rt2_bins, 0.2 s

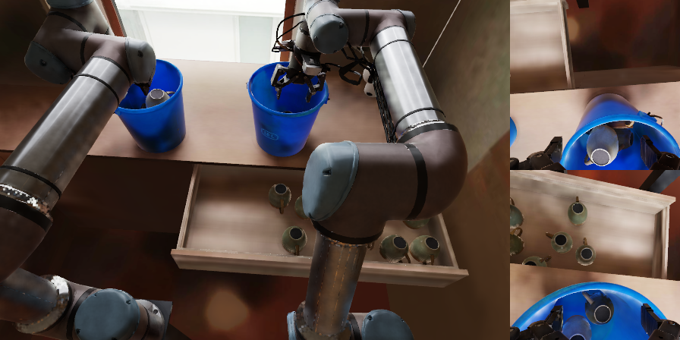R 625 -90 297, -11 14 -98, -12 98 15, 88. L 553 368 360, 24 -2 -97, 8 100 0, 88. Camera -92 -13 946, 57 2 -82, 7 -100 2

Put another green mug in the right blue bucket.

0 92 108 114 124 124 135 0 87 126 143 126 114 133 0
